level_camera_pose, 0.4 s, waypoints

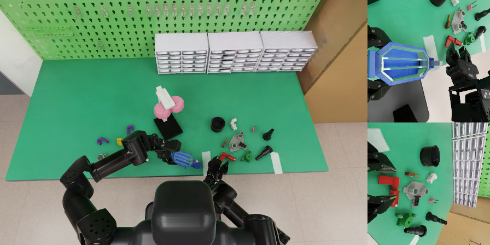R 205 1186 366, 47 43 77, 88 -11 -47, 44. L -43 1140 363, 56 82 -13, -23 0 -97, 56. Camera 1248, 0 89 45, 100 0 0
R551797341547543577588489453044 L489785341556582487477500403056

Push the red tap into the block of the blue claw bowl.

R549801340550539577586489450044 L489785341556582487477500403043
